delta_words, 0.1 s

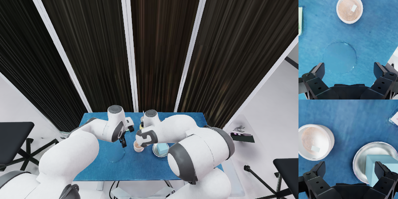R 33 976 527, 2 100 0, 95 -2 32, 85. L -162 879 473, -2 100 1, 47 2 -88, 85. Camera 1089, 2 71 70, 100 -3 0

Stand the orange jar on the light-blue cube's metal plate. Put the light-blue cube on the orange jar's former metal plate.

R right 42 near 11 tipleft 1 L right 34 down 31 away 15 ccw 7 tipright 1
